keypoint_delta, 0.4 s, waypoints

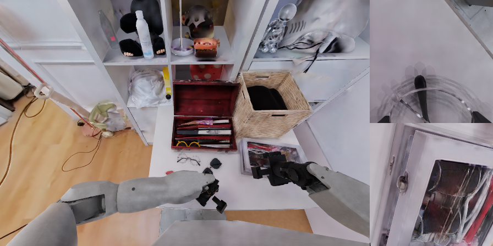R 362 627 166, 2 94 34, -14 -33 93, 80. L 89 786 65, -1 99 -14, -69 -11 -72, 51. Base. Head 0 58. Camera 804, 0 85 53, 100 0 0

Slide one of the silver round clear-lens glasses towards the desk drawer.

R500500500499499504500502496 L510500504505501504497499496 B500500500
